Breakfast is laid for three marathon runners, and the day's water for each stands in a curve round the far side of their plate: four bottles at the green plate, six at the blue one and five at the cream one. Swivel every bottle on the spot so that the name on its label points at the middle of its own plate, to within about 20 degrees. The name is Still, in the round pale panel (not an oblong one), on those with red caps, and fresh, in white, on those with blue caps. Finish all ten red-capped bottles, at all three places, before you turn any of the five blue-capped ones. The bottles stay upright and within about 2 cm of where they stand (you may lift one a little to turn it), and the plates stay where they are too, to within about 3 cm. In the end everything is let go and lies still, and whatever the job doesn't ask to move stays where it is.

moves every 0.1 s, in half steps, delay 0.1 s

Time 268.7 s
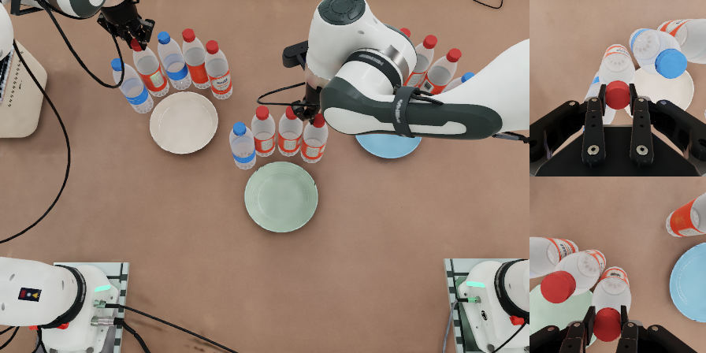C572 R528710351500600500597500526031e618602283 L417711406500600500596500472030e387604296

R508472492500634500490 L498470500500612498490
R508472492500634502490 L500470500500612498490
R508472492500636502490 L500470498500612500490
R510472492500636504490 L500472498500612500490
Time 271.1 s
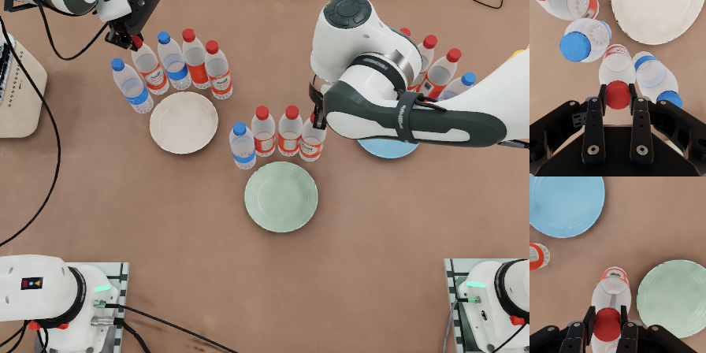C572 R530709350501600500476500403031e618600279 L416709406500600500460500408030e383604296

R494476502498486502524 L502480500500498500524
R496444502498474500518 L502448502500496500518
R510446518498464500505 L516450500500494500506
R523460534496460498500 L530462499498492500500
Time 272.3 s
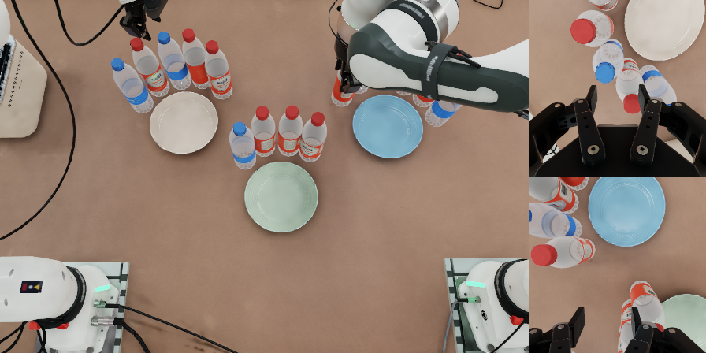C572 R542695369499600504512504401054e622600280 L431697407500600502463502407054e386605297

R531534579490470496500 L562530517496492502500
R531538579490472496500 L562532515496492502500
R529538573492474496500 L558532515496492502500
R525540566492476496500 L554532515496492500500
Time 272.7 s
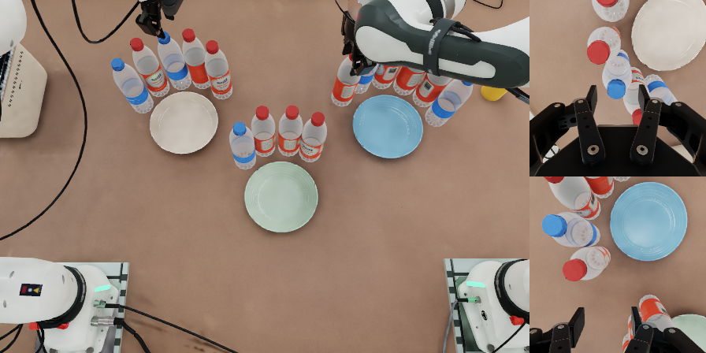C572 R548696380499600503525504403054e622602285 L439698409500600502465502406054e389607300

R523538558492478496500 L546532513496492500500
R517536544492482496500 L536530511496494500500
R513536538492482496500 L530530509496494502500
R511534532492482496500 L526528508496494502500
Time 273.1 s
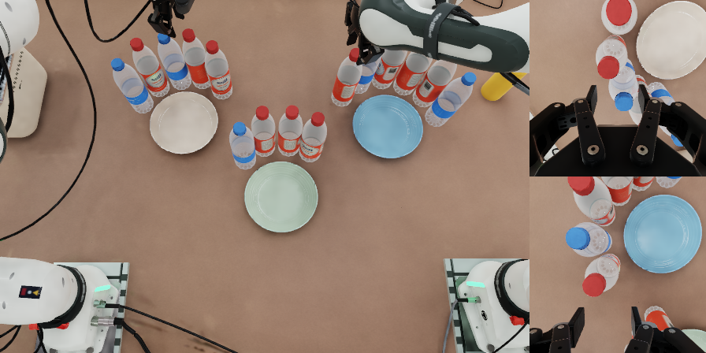C572 R551697387499600503533504406054e621603289 L444699410501600501466502406054e390609303

R511534530492484496500 L526528506496492502500
R512534528492484496500 L526528506496494502500
R512536528492484496500 L524530506496494502500
R514536528492484496500 L524530504496494502500
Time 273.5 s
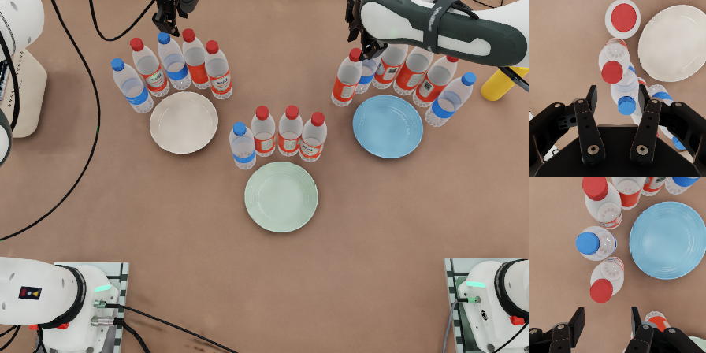C572 R552697390499600503538503408054e621604291 L446699411501600501467501406054e391611304

R513538530492486496500 L524530504496494502500
R510536524492488496500 L520530504496494502500
R508534520492490496500 L518528504498494502500
R504534514492492496500 L514528504498494502500
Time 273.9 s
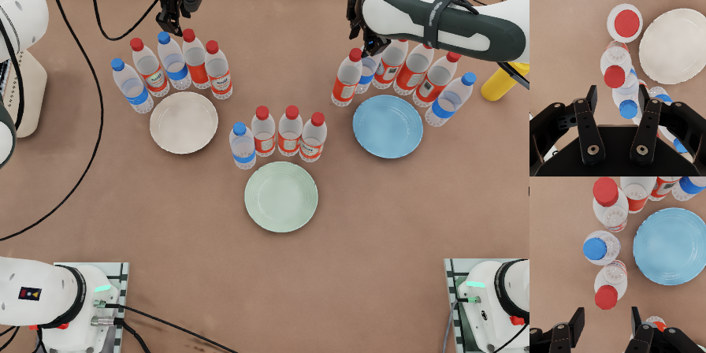C572 R554698392499600503542503409054e621605292 L448699411501600501468501405054e392611305

R504532512492494496500 L512528502498494502500
R504532510492494496500 L512528502
R504532510492494496500 L512528502
R502530512494496496500 L512524502
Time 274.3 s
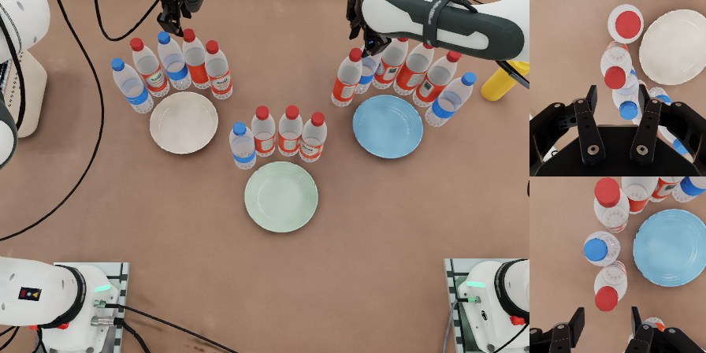C572 R554699392499600502543502410054e621606293 L448700411500600501469501405054e392612306

R500524512 L508518504
R500514508 L502508506
L498500506
R502494498 L496496504
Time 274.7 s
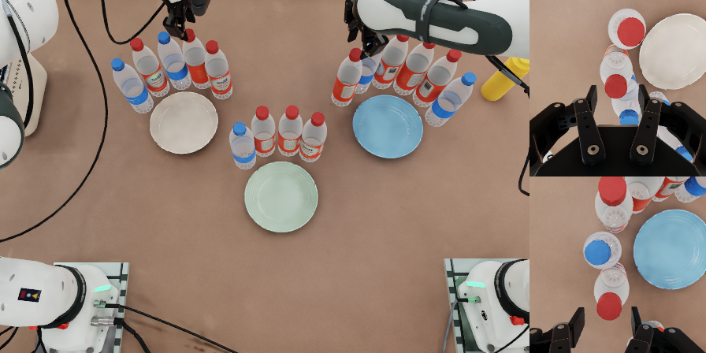C572 R554703394500600499544499410054e620608297 L450704411500600499470499405054e393614307

R504490496 L498494500
R504492496 L498496498
R506496494 L500498496
R506496494 L498498496
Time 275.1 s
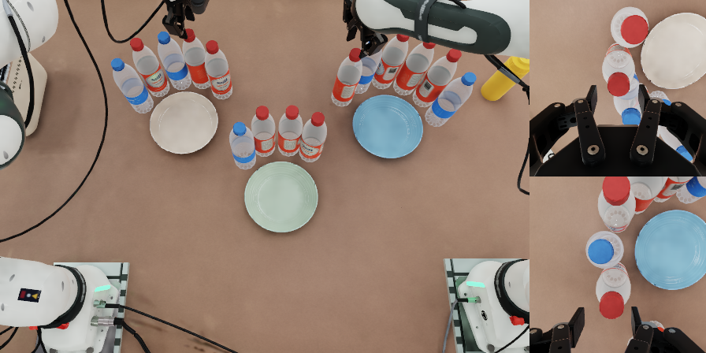C572 R553703394500600499545499411054e619609297 L450703412500600500471500404054e393614307

R506498494 L498498496
R506498494 L498498496
R506500494 L498498496
R506502494 L498498496
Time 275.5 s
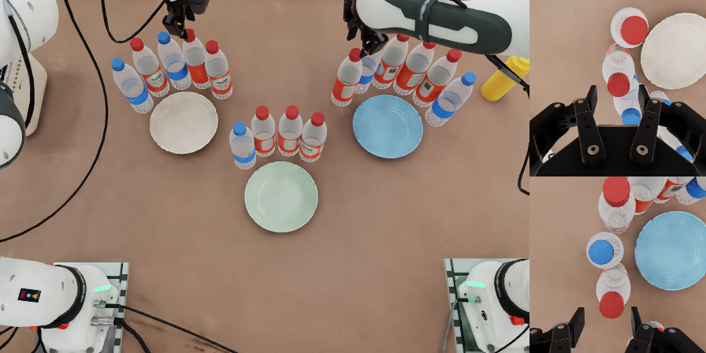C572 R554702394500600500545499411054e620608297 L450703412500600500471500404054e393614307

R504502494 L498498496
R504502496 L498498496
L498498496
L498498496
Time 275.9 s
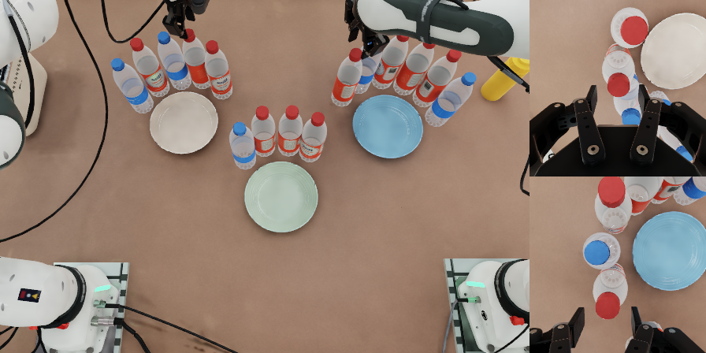C572 R554702393501600499545499411054e620608296 L450703412500600500470500404054e393614307

R498500504 L498498496
R498502504 L498500496
R498502504 L498500496
R498502504 L496500496
R496502504 L498502496
R496502504 L498502498
R496502502
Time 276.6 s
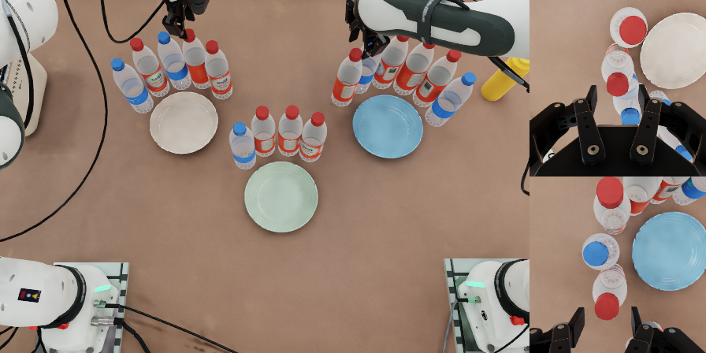C572 R555702393501600499545499410054e620608296 L450703412500600500470500404054e393613307

R498502502
hold
hold
R496522506 L502522502
R494544510 L502542504
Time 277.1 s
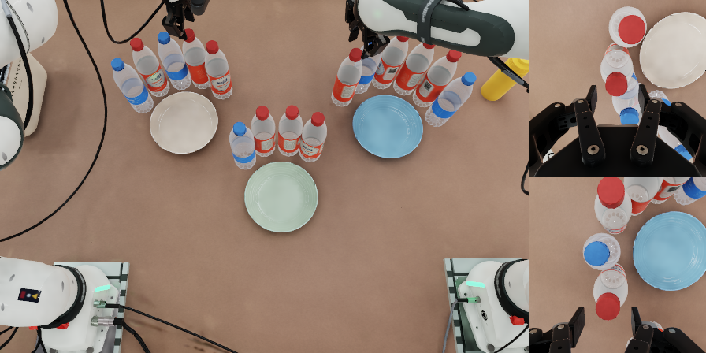C572 R554702393501600500545500410054e620608296 L450703412499600500470500404054e393613307

R494550510 L502550502
R494552508 L502550504
R494536508500500500460 L504536506498500500460
R494520506500500500460 L506522508498500500460
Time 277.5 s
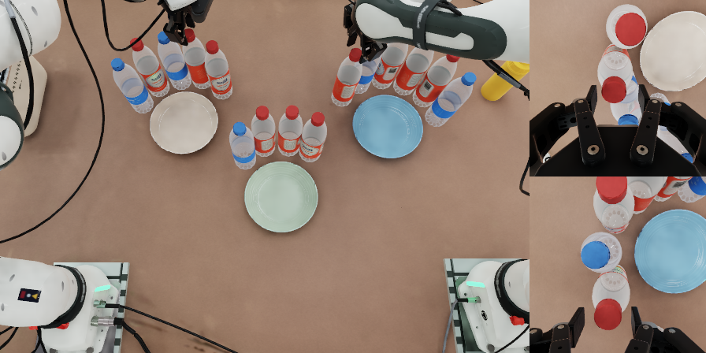C572 R554708394500600500545500410054e619609297 L449708411500600500470500404053e393613307

R494508506500500500460 L508514512500500498460
R496502506500500500461 L508512512500500498461
R496502506500500500469 L508512512500500498469
R496502506500500500469 L508512512500500498469
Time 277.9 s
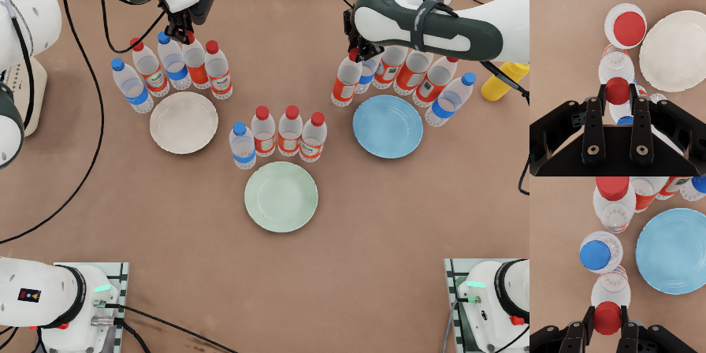C572 R554709394500600500545500410031e619609298 L449709410499600500470500404031e393613307

R494490506500500500469 L510500514500500498469
R492478508 L514488514
R492476504500512500490 L514486512500484500490
R494472502500524500490 L514482510500468500490
R494472502500534500490 L512482508500428500490
R496472502500538500490 L512482508500394500490
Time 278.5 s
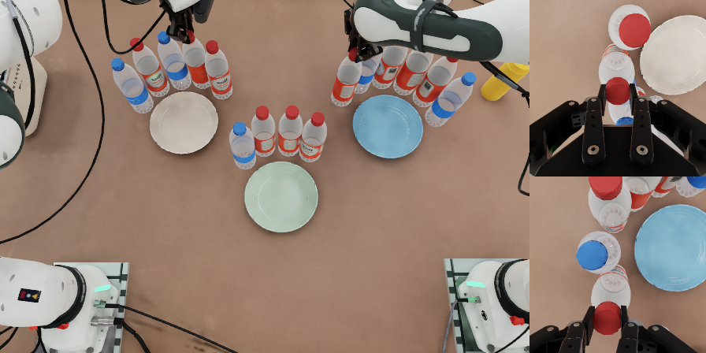C572 R554709394500600500538500408031e619609298 L449709411500600500480500402031e393614307

R496472502500540500490 L512482506498372498490
R496472502500542502490 L512482504498364496490
R496472502500542502490 L512484502498360496490
R496472502500542502490 L512484502498358494490
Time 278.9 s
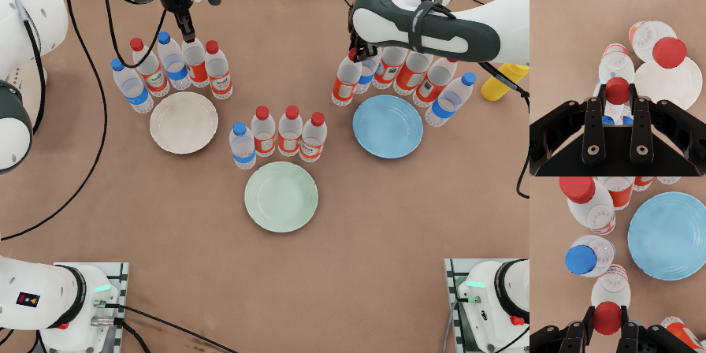C572 R554709394501600500518500402031e618609298 L449709412498600501541502409031e396614307

R494472500498542502490 L512484500498358494490
R494472500498542502490 L510484500498358496490
R492474498498542504490 L510484498498358496490
R492472498498542504490 L510484498498356496490
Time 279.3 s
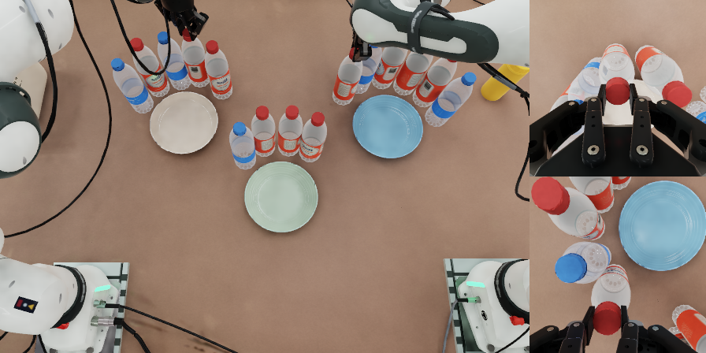C572 R554709395502600501497501400031e618609297 L449709412499600501591502460031e398614306

R492472498498542504490 L510484496498356496490
R490474498498542504490 L508484496498356496490
R490474496498542506490 L508484496498358496490
R490474496498542506490 L508484494498358494490
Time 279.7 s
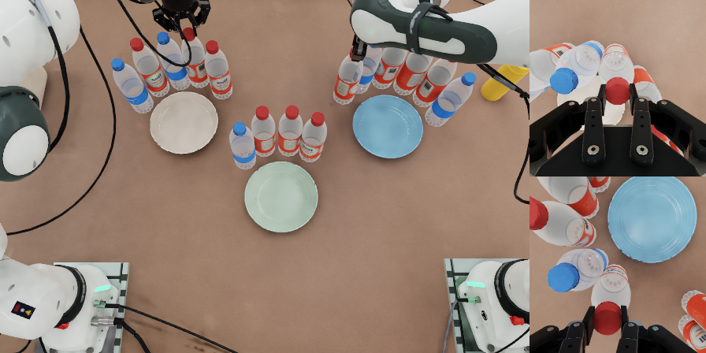C572 R555709395503600501475502403031e617609297 L449709413498600501595501532031e401614305

R490474496498542506490 L506484494498384496490
R490474496498542506490 L504484494496408496490
R492474496496530506490 L504484494496444496490
R492474498496518506490 L506484494496470496490
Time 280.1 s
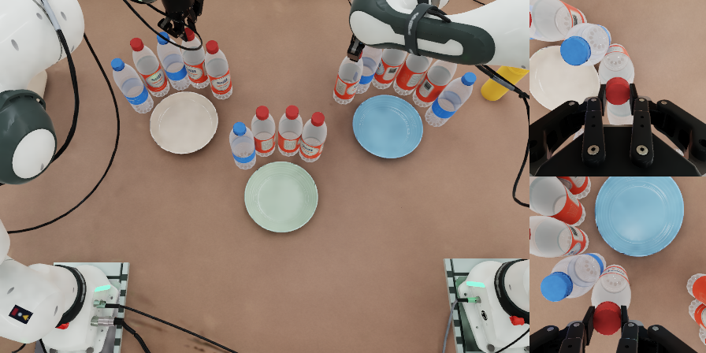C572 R554709395503600501456503410031e617609297 L449709413498600502562500578031e402614305

R492474498496510508490 L506484494496486496490
R492474498496506506490 L508484494496492496490
R492474496496504506490 L508484494496492496490
R490474496496502506490 L508484494496494496490
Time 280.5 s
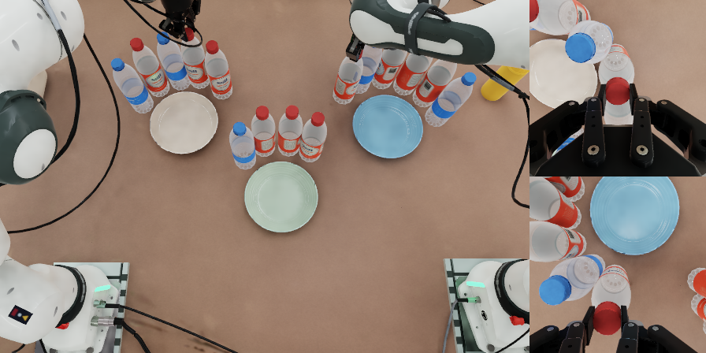C572 R554709395503600501452502412031e617609297 L449709413498600501556500583031e403614304

R492480496496502506490 L508488494496496496490
R494488494 L508494496
R496500494 L508498500
R498508492 L506504502
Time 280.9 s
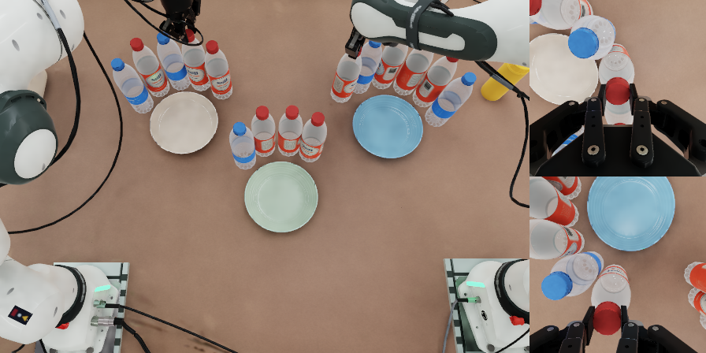C572 R554707395500600500450500414031e617609297 L449709411500600499554501584031e403614304

R498514492 L504508504
R500520492 L504514504
R500518492498498500523 L504512504502500500523
R500516494500498500523e488500494 L504512504502500500523
R498480494500496500523e492494486 L504482504502496500523
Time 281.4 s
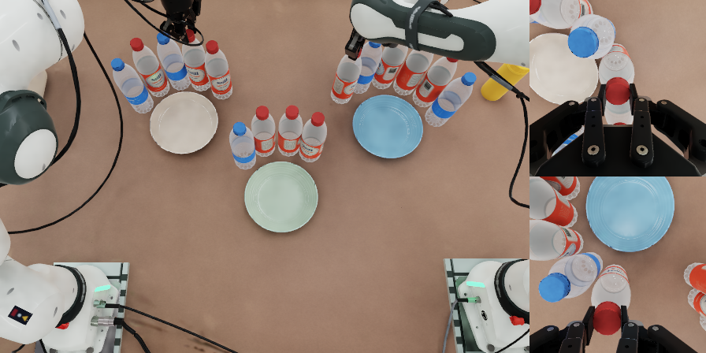C572 R554708395501600500450500414034e616609297 L449709411500600499554501584034e403614304

R496448496500492502517 L502450504502494500517
R522450500498488502505 L512450496500494500505
R550464509496486500500 L520460484500494500500
R580488517496488500500 L530480473498494500500
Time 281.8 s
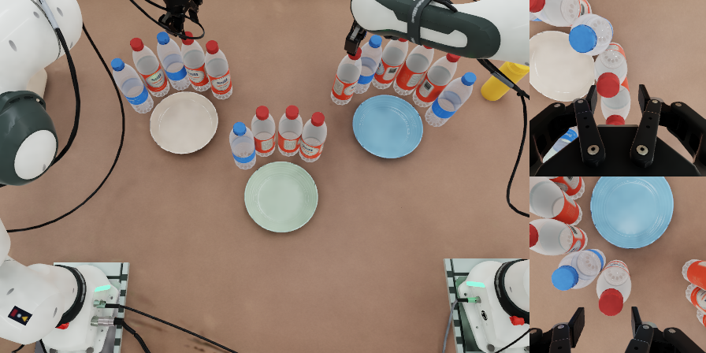C572 R554701396500600502451502413054e616608295 L451704412500600501552500585054e403614304

R594506524494488500500 L537494467498494500500
R596516526494490500500 L537502463498494500500
R596524522494490500500 L537504465
R586526515494490500500 L531504465498496500500
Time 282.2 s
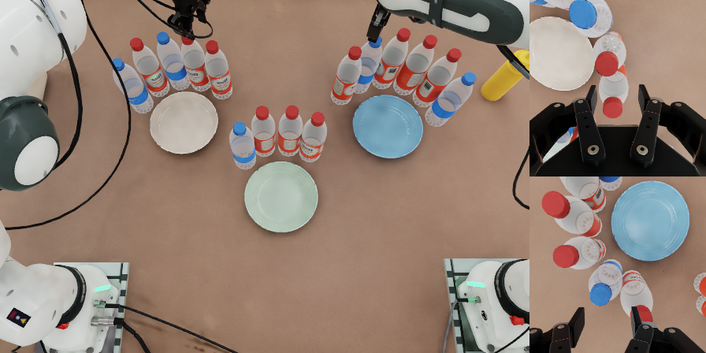C572 R566697402501600502454502411054e620607295 L457702409500600501549499587054e404613303

R574528507494490502500 L525506466498496500500
R562528501494492502500 L519506468
R544528495494492502500 L510506472
R536528493496492502500 L506508474498496500500
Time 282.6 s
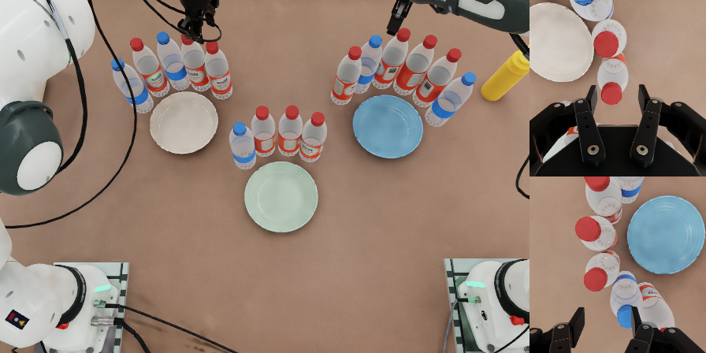C572 R577698407501600502455502411054e622607296 L462702407500600501548499588054e406613302

R530528491496492502500 L504508476
R528528490496492502500 L504508476
R526528490496492502500 L504510476
R526528492496492502500 L504510476
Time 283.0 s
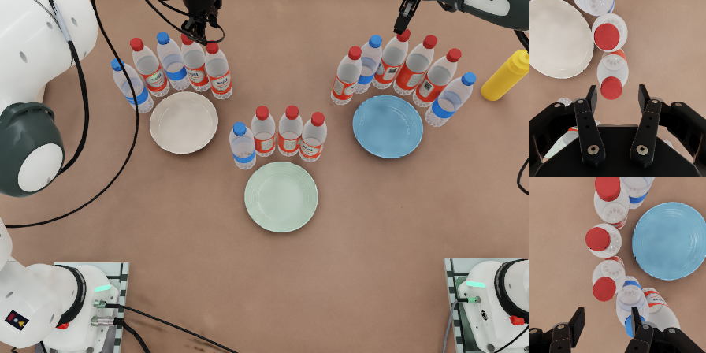C572 R581698408501600501456501410054e623607296 L464702406500600501546499589054e407613301

R526528492496492502500 L502510476498498500500
R524528492496494502500 L502510476
R522528492498494502500 L500510478
R516528490498494502500 L498510480
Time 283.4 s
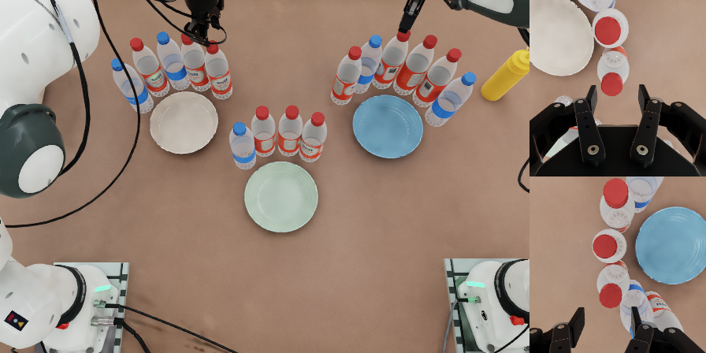C572 R584698409501600501457501410054e624607297 L465702405500600500545500589054e407613301

R510528488498494502500 L496508482
R508528488498494502500 L496508482
R506526488498494502500 L496506484
R506522490 L496502490
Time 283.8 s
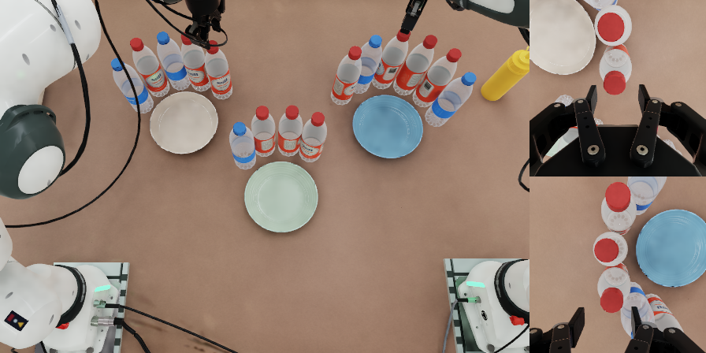C572 R585700408501600500458501409054e624607297 L465703403500600499545501589054e407613301

R504514494 L496498496
R500506496 L496498502
R498498498 L496498504
R496494498 L498500504
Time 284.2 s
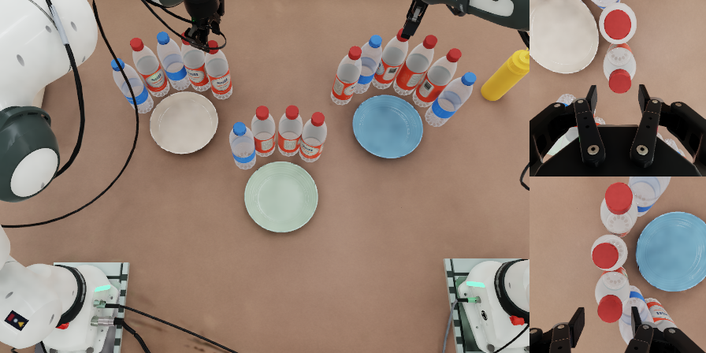C572 R586703408501600500460500408054e624607297 L465703402500600499545500589054e406612300

R496496500 L500502504
L500502504
L500502504
L500502504
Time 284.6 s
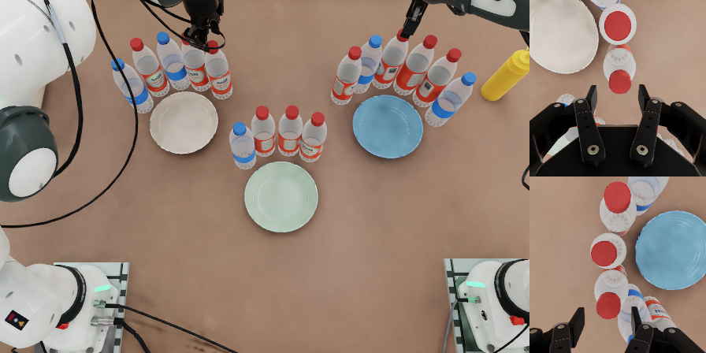C572 R585702407500600500460500408054e625606296 L464703402501600500545500589054e406612300

L500502504
L500502504
L500502504
L500502504
L500502504
L500502504
L502502504
L502502504
L502502502
L502502502
L502502502
L502502502
L502502502
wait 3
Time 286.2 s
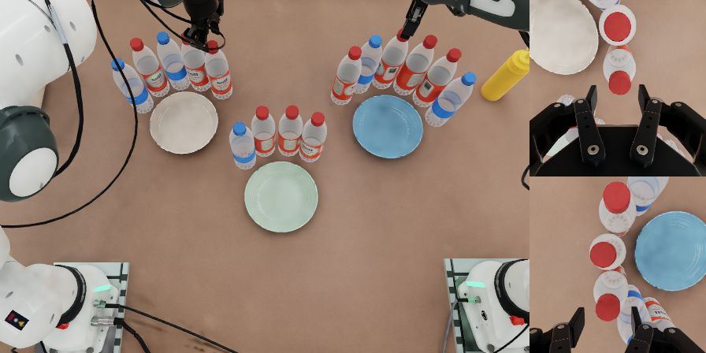C572 R586702407500600500460500408054e625607297 L464703402500600500545500589054e406612300

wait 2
R500518504 L502520502
R500540506 L502542502
R500548506 L502550500
R500550506 L500550498
R500536502500500500460 L498534494500500502460
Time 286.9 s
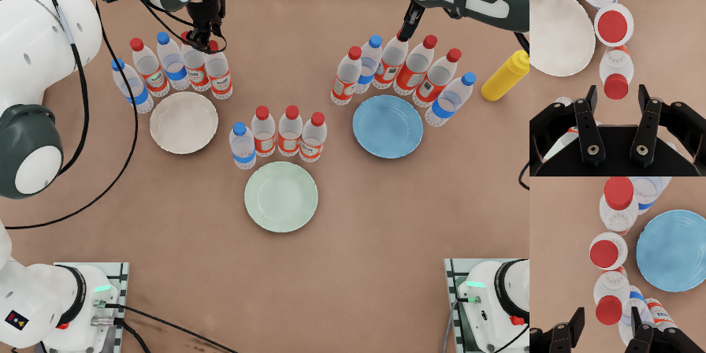C572 R585706408501600499460500408054e624608298 L465707403500600500545500589054e407613301

R500520498500500500460 L496518492500500500460
R500506496502500502460 L494504490500500500460
R500498496502500502461 L494498490500498500461
R500498496502500502469 L494498490500498500469
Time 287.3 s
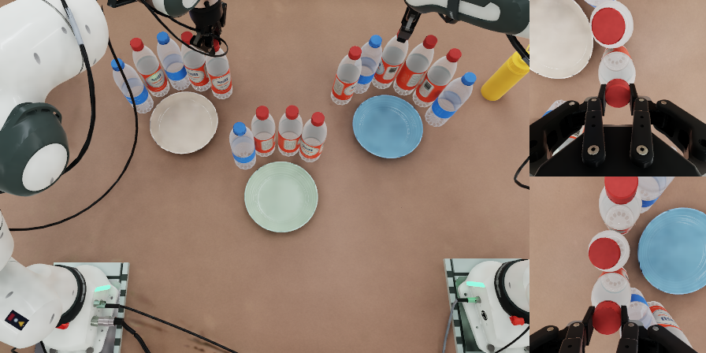C572 R585710409501600499460499408032e623609300 L466711404500600500546500589030e408615302

R502498496502500502469 L494498490500498500470
R500486498502500502469 L494486492500498500470
R498474500 L496474492
R496470498502484502490 L496472494500516500490
R496468498502466500490 L498468496500532500490
R496468498502428502490 L498468496500556500490
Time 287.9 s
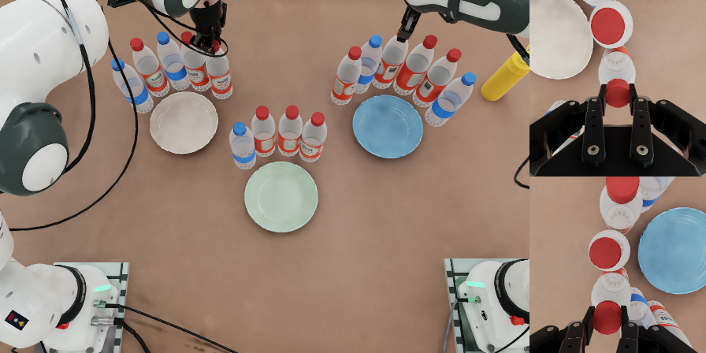C572 R585710409501600499462499407032e623609300 L466711403500600500548500588030e407615302

R498468500502398502490 L498468496500570500490
R500468500502378500490 L496468496500578500490
R504468500502370500490 L494468498500582498490
R504468502502366498490 L494468498498582498490
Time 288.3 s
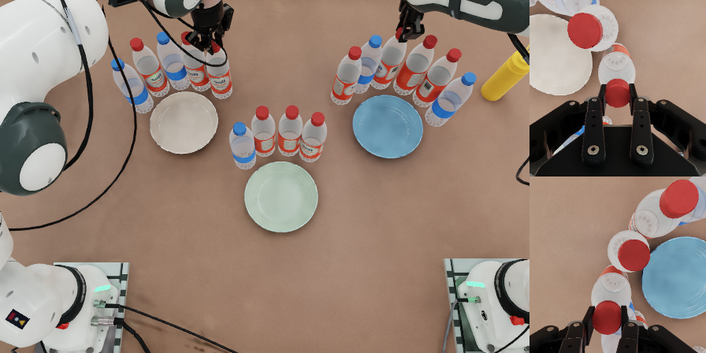C572 R584710408499600499510499401032e624609300 L466711403499600500574501567030e407615303

R506468502504366498490 L494468498500584498490
R508468502504364496490 L494468498500584498490
R510468504504364494490 L496470498500584500490
R512468504504386494490 L496470498500576500490
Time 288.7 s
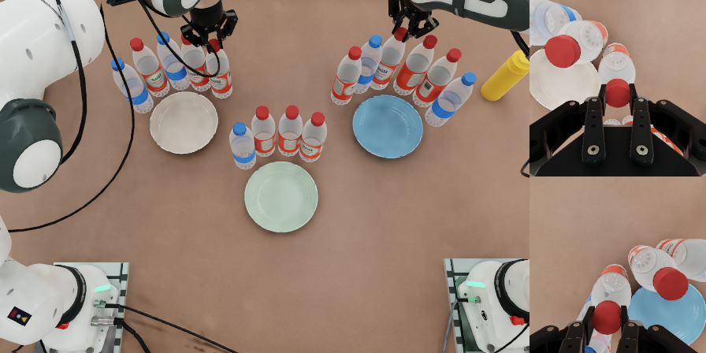C572 R584710408497600498571501430032e626609301 L466711403500600500595501530030e406615303

R512470502504410492490 L496470498500568498490
R514470502504444492490 L494470498500546498490
R514472502502468492490 L494472500500526498490
R514472502502482492490 L492472500500512500490
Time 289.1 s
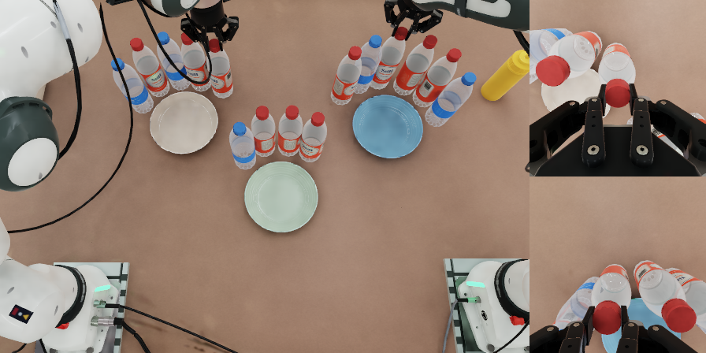C572 R584710408497600499593503464032e627609301 L466711403500600500600500500030e405615304

R514472502502488492490 L494472500500508500490
R514472502502490492490 L494472498
R514472502502492492490 L496472498
R512478500502494494490 L494478498
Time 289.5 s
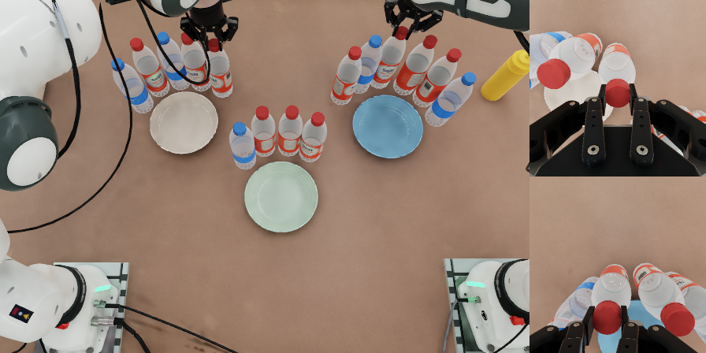C572 R584709409498600499595502469032e627609301 L466710403500600500600500497030e404614304

R508488498 L494486498
R504500498 L496498500
R504512496 L498510500
R502518496 L500516498
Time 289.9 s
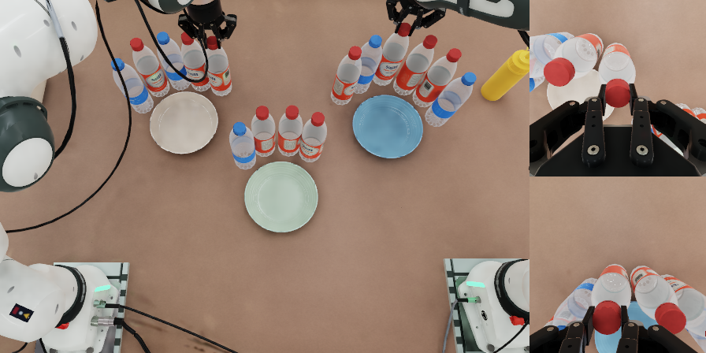C572 R585707409499600500595501470032e627609300 L465708403500600500600500496030e404614303

R502522496 L500520498
R502522498498500498523 L500518500500500500524
R502518500500500498523 L502514502500500500524
R500484500500496498523 L504482504502498498524
R500452500500494500517 L504450504502496498518
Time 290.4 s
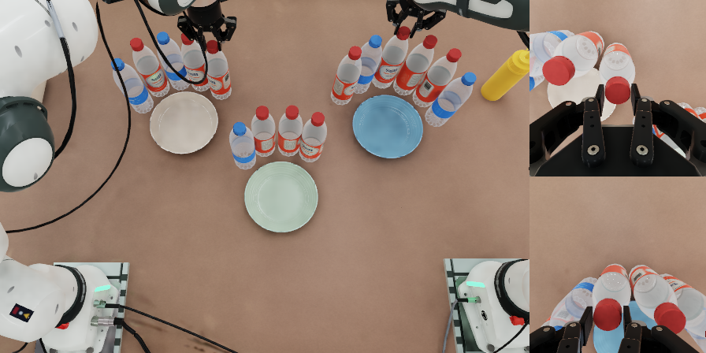C572 R585707409500600500596500470043e627608300 L465709403500600499600500495042e404613303

R508458494498490500505 L516450480500494500506
R518474488498490500500 L527464454498492500500
R524500484498490498500 L543484431498492500500
R528518480496492498500 L551502415496492502500
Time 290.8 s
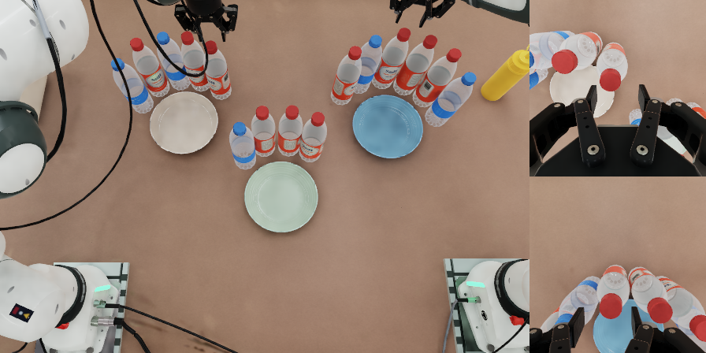C572 R586698409500600502597501475054e628607298 L467699401501600501600499496054e403611300

R528526476496492498500 L552514405496490502500
R530528473496492498500 L548518401496490502500
R533526471496492500500 L544518403498490502500
R533524471496492500500 L542518407498490502500
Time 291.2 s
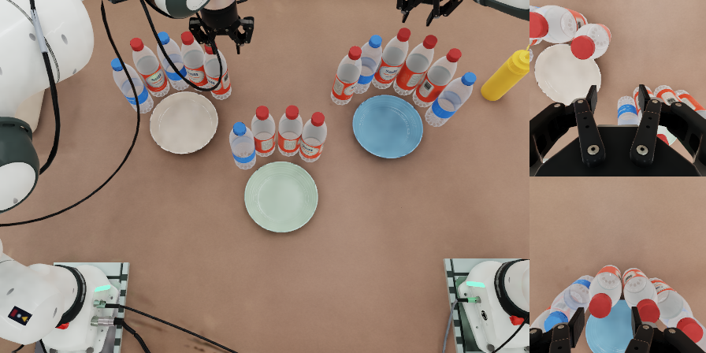C572 R590698409500600501598500479054e629606297 L476697389501600500600499497054e404608295

R533524471498492500500 L544520409500490500500
R531524471498494500500 L544522411500490500500
R528526472498494500500 L544526413500490500500
R526528474498494502500 L543530415500490500500
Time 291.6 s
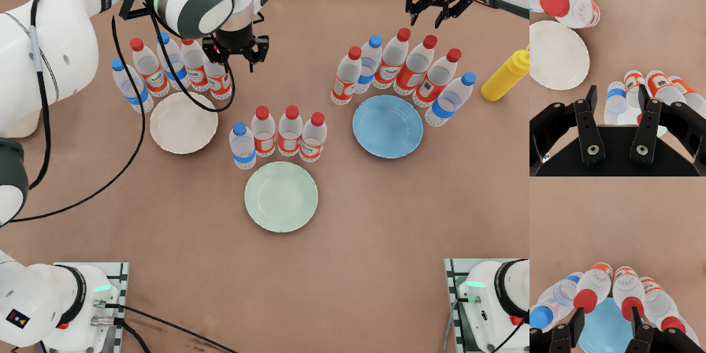C572 R595698406501600500598499483054e631604295 L484697376500600500600500499054e404605289

R526530476500494502500 L541530421500490500500
R522530478500494502500 L535532431500490500500
R518530480 L527530442502492500500
R512528482 L517526460502492500500
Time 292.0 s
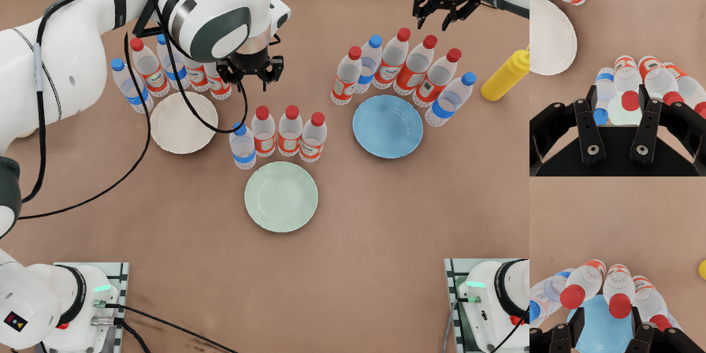C572 R599698404501600500599499486054e632603293 L491698365500600499600500501054e405604286

R510528486500496502500 L513526468502492500500
R508528486 L508524472500492500500
R508528488 L508524474500492500500
R508528490 L508524476500492500500
